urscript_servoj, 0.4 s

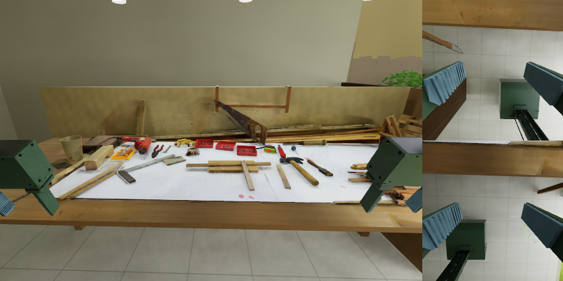R joints 65 52 -36 -104 123 79 52, 461 -357 180, 33 1 -94, 0 -100 -1, 86. L joints -57 41 13 -121 -120 91 -70, 460 361 176, 31 -1 -95, 1 -100 1, 86. Torso joints 397. Base. Camera 125 0 428, 95 0 -32, 0 -100 0
servoj([1.1325, 0.8999, -0.6235, -1.8219, 2.1465, 1.3791, 0.9070]) # right
rq_move(0) # right
servoj([-0.9963, 0.7196, 0.2286, -2.1132, -2.0958, 1.5947, -1.2257]) # left
rq_move(0) # left
set_torso([0.397])
set_base([0.000, 0.000, 0.0000])

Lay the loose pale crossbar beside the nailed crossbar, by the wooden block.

servoj([1.0348, 1.0604, -0.5844, -1.7656, 2.1960, 1.3385, 0.9737]) # right
rq_move(4) # right
servoj([-0.9539, 0.8966, 0.2571, -2.0522, -2.1344, 1.5055, -1.2896]) # left
set_base([0.000, 0.000, 0.0004])
